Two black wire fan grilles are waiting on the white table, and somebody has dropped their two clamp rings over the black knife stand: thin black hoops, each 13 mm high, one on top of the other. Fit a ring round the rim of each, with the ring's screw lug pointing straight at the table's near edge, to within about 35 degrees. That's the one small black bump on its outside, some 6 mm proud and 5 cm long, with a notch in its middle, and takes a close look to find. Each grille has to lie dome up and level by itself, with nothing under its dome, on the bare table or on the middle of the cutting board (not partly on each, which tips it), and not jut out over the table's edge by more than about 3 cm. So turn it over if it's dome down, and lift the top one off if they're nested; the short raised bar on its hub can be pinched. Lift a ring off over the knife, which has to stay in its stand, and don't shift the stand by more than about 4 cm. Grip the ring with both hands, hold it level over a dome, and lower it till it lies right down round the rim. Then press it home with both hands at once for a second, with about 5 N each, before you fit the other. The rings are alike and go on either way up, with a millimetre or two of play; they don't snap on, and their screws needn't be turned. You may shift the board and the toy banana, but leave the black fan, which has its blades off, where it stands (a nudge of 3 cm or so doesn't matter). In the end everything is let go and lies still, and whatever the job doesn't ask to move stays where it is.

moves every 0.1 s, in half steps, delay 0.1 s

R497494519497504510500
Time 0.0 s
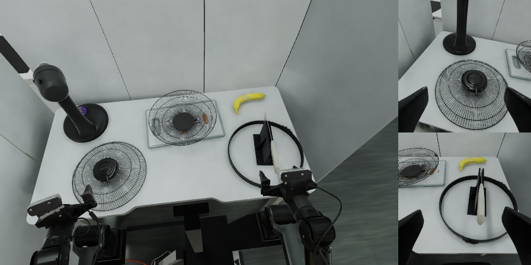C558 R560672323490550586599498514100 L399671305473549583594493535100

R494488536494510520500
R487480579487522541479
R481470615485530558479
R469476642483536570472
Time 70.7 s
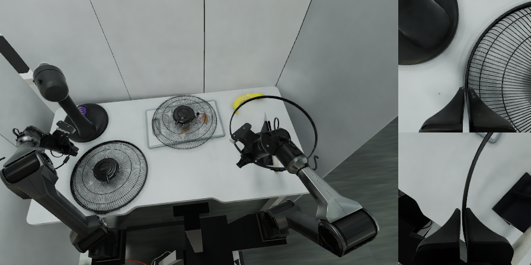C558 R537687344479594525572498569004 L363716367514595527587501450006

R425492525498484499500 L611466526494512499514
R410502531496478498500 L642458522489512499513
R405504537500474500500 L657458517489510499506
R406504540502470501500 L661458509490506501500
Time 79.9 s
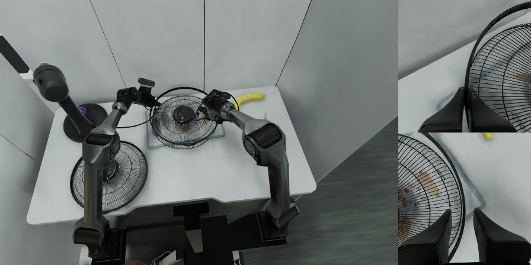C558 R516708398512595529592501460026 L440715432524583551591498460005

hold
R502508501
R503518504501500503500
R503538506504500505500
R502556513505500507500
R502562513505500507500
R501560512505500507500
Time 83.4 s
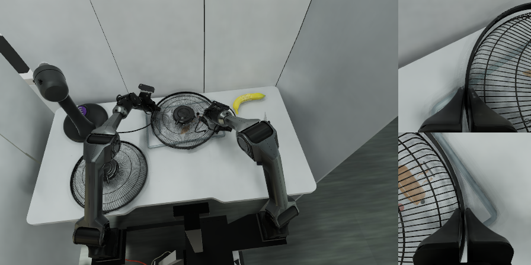C558 R516728400511595529591502459004 L440725432529582549591493459005

L498508499
hold
hold
R500494500500500500506 L498494499500500500505
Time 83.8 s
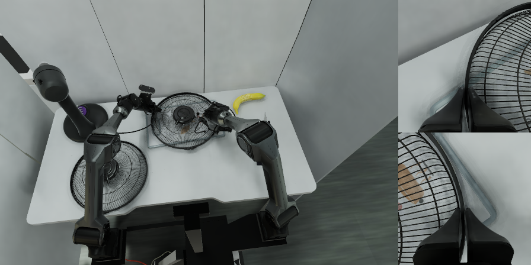C558 R516728399511595529591502460004 L440726431529582549591493459005

R501488498500500500506 L498488499500500500505
R501482498500500500510 L498484499500500500510
R500478500500500500507 L504480497500502500508
R499478502 L506480497
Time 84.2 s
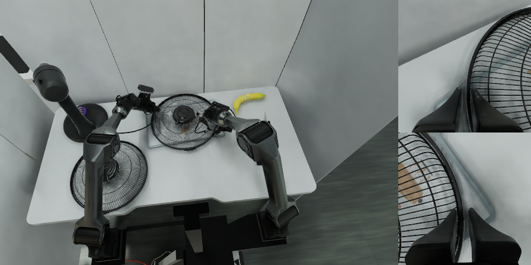C558 R517728399512595529591501459016 L438726432528582549591493460015

R495482504 L506480497
R493484505 L507482495
R493482505 L507482495
R493484505 L509484496
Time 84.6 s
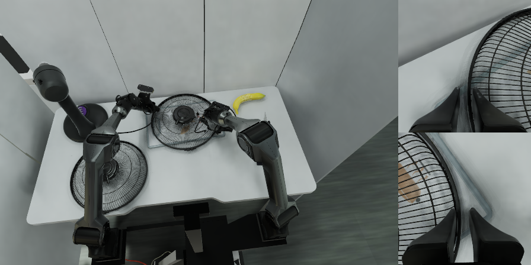C558 R517728398513595528592500460016 L438726432528582549591493460015

R493484505 L509486496
R493486505 L507488495
R494490503 L506492497
R496496503 L505494498
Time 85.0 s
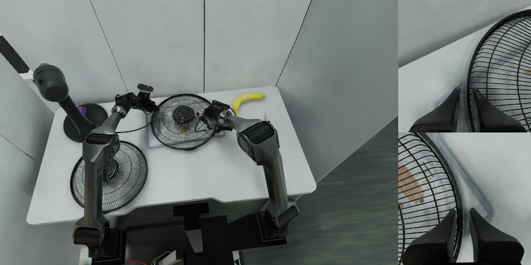C558 R517726399512595529592501460016 L438724431528582549591493459015

L503498499
hold
hold
hold
R500500500500500500484 L502498501500500500484
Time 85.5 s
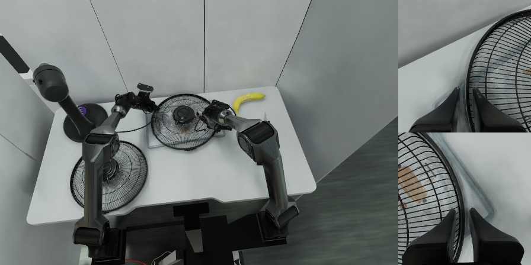C558 R516725399512595529592501460016 L439724431528583549591493459015

R500500500500500500484 L502498501500500500484
R500504500 L502502501
R497506501 L503508499
R497516501 L503518499
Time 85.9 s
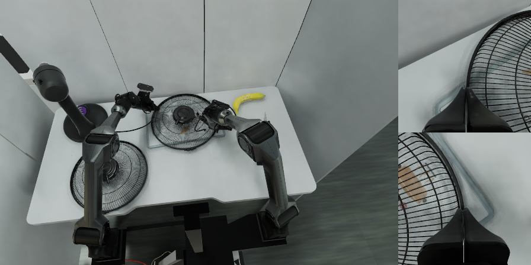C558 R516725399511595529592501460000 L439724431528582549591493459000

R499526502 L503530499
R500534500 L503538499
R500538500 L503544499
R499532497 L502540496
R501528494 L501532494
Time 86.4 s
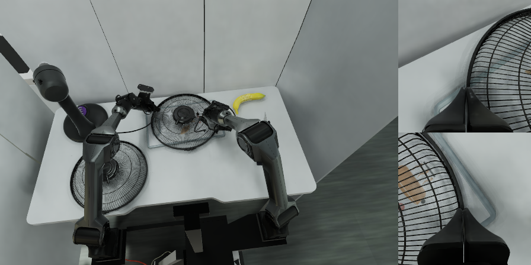C558 R516727400511595530591502459000 L439726431528582549591493459000

R503528490 L501524494
R504528488 L502524492
R506528489 L500524491
R507528488 L500524491
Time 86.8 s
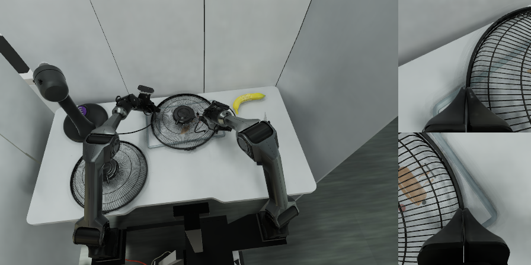C558 R516727400511595530591503459000 L439726432528582550591493459000

R507528488 L502524492
R506528489 L500524491
R506528489 L500522491
R507528488 L502522492
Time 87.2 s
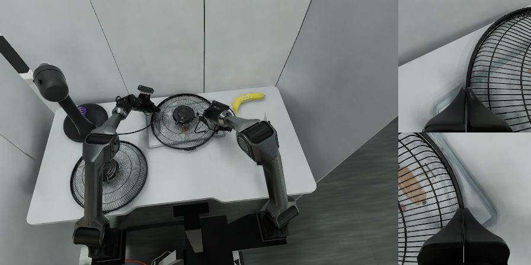C558 R516727400511595531591503459000 L439726432529581551591493460000

R506526489 L502520492
R506526489 L502520492
R506524489 L502518492
R506524489 L502516492
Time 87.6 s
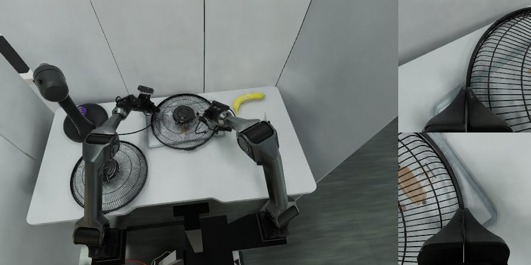C558 R516727400511594531591503459000 L439727432529581551591493460000

R506524489 L501516494
R506524489 L501516494
R506526489 L501514494
R506526489 L501514494
R506524489 L501512494
R504524488 L501512494
R504526488 L501512494
R506524489 L500512496
R506524489 L500512496
R506524489 L500510496
R506524489 L500510496
R506524489 L500510496
R506524489 L500510496
R506524489 L500510496
R506524489 L500510496
R504524488 L500510496
R504524488 L500510496
R506524489 L500510496
R506524489 L500510496
R506524489 L500514496
R506524489 L501518494
R506524489 L500522491
R506524489 L500528491
R506526489 L500526491
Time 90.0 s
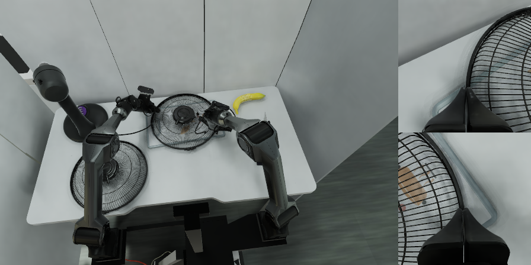C558 R516727400511594532591503460000 L439727432529581552591494460000

R504526488 L500526491
R504524488 L500526491
R506524489 L500524491
R506526489 L500524491
R506526489 L501526489
R504524488 L501526489
R504524488 L501526489
R506524489 L500524491
R506524489 L500524491
R506524489 L500522491
R504522488 L500524491
R504524488 L500524491
R506524489 L500524491
R506524489 L500522491
R506524489 L500524491
R504524488 L500524491
R504524488 L500522491
R506524489 L500524491
R506522489 L500524491
R506522489 L500524491
R504524488 L501530489
R504524488 L500538487495500502500
R506524489 L501536489
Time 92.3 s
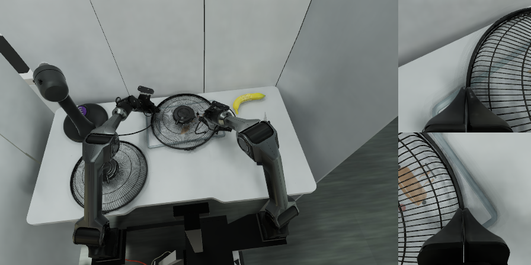C558 R516727400511594532591503460000 L439727432529580552591494459000

R506524489 L501534489
R506524489 L501532489495500502500
R504524488 L501534489493500501500
R504524488 L501532489493500501500
R506524489 L501534489493500501500
R506524489 L500536487493500501500
R506524489 L500536487493500501500
R504524488 L500536487493500501500
R504524488 L501534489493500501500
R506524489 L501534489493500501500
R506524489 L501534489493500501500
R506524489 L500536487493500501500
R504524488 L500536487493500501500
R504524488 L500536487493500501500
R506524489 L501534489493500501500
R506524489 L501534489493500501500
R506524489 L501534489493500501500
R504524488 L500536487493500501500
R504524488 L500536487493500501500
R504524488 L500536487493500501500
R506524489 L501534489493500501500
R506524489 L501534489493500501500
R506524489 L501534489493500501500
R504524488 L500536487493500501500
R504520488 L500532487493500501500
R506518489 L501526489493500501500
R505510491 L501508494493500501500
R506502494 L500496496493500501500
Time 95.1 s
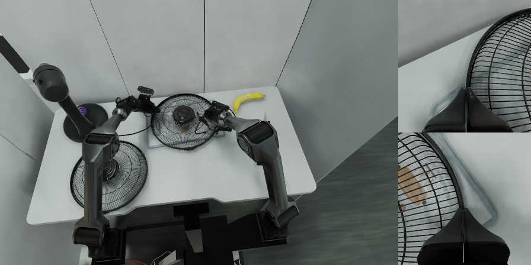C558 R516727400511594532591503460000 L439727432529580553591494460000

R505492496 L501482498493500501500
R502482496 L501470498
R502460496 L501446498
R502438496 L501424498
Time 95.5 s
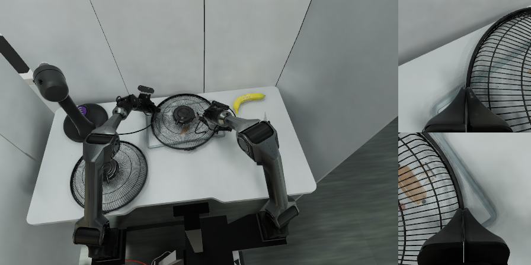C558 R516727399511595530592502460000 L439727431528582550591493460000

R509408480 L496394482
R514380469 L492364468507500499500
R528376440505500503536 L487342445514500499536
R538386413504500502536 L479328434522498498536
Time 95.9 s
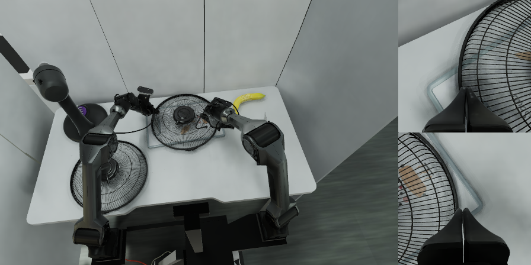C558 R519716395512595529591500459006 L439722422528587540591490459005

R534410416501500503540 L479346443522496498540
R528428431501500503529 L479364464524496497530
R515452460503500504516 L482390495524494497517
R506468480504500502505 L484410517524494497506
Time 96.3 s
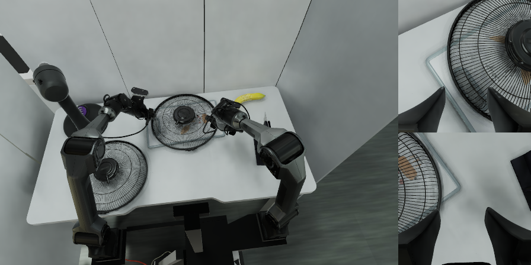C558 R524704383512595529591501459057 L438710408528588539590489458056

R498476495 L487420529524494497500
R498478499 L486422534524494497500
R497478501 L488420535524494497500
R500478500 L488420535524494497500
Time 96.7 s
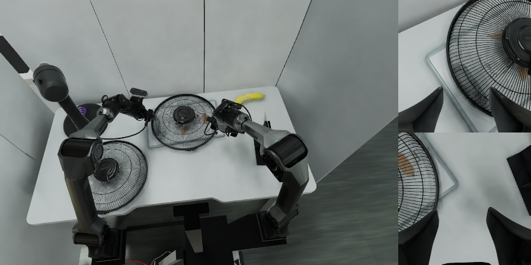C558 R525703381512595529592501460060 L437708407528588539590489458059

R499482502 L490430531522494498500
R498486504 L493454521514496499500
R498492504 L497478510507498499500
R498494504 L501494503
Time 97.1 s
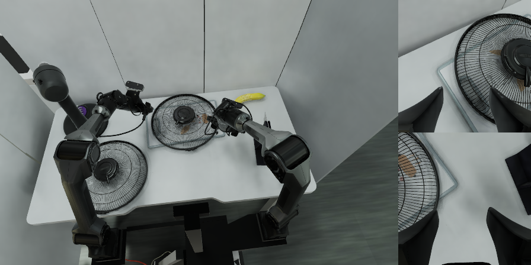C558 R525701381512595529591501460060 L436699411528583548591493459059

R496496503
hold
hold
hold
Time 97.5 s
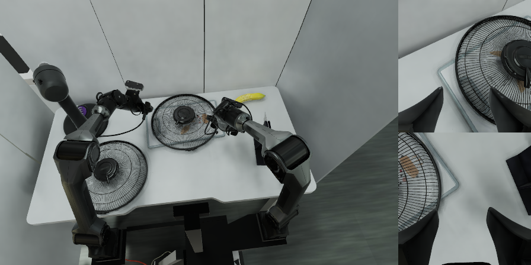C558 R525700381511595530592502460060 L436699411528583549591493459059

hold
hold
hold
hold
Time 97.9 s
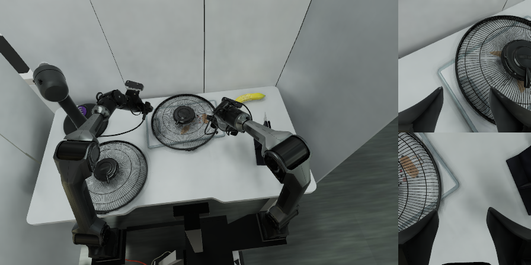C558 R525700381511595530592502460060 L436699411528583549591493459059

hold
hold
hold
hold
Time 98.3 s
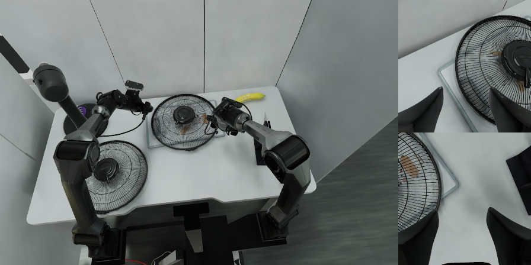C558 R525700381511595530592502460060 L436699411528583549591493459059

hold
hold
hold
hold
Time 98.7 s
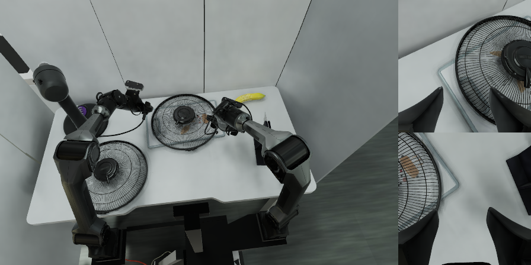C558 R525700381511595530592502460060 L436699411528583549591493459059

done
